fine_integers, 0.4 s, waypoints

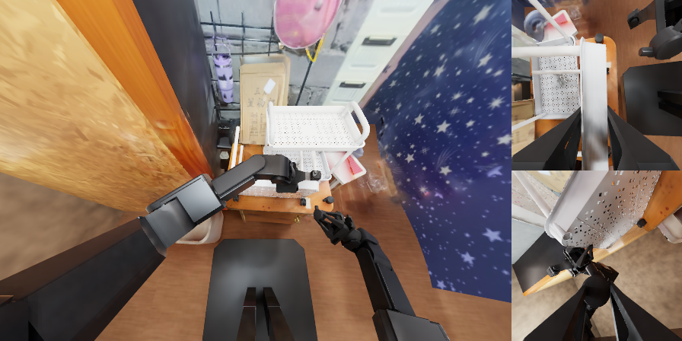R 333 -208 193, 53 84 14, -46 42 -78, 31. L 446 -116 222, 13 -44 -89, -98 9 -19, 34. Base. Camera 217 24 721, 50 0 -87, 0 -100 0
33331,-20758,19288,-11684,8266,841,3061,44630,-11555,22243,18906,-21606,6400,3385,0,0,0

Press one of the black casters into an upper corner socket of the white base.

35177,-20718,19369,-11559,8297,873,0,44619,-11527,22259,18904,-21592,6391,0,-10,-1,2
